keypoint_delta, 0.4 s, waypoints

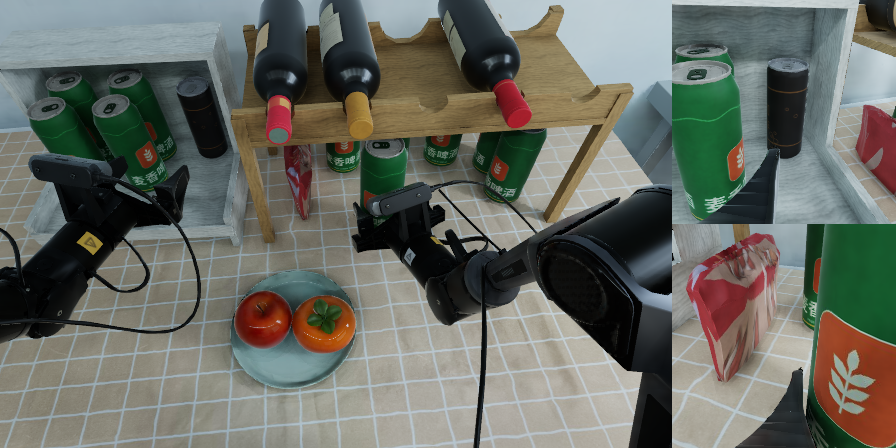R 52 520 446, -36 27 89, 92 -1 38, 65. L -263 400 411, 25 13 96, 97 -2 -25, 89. Camera 595, -3 79 62, 100 3 0

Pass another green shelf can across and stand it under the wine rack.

R472481607568478544550480495 L462516552429499538432497476
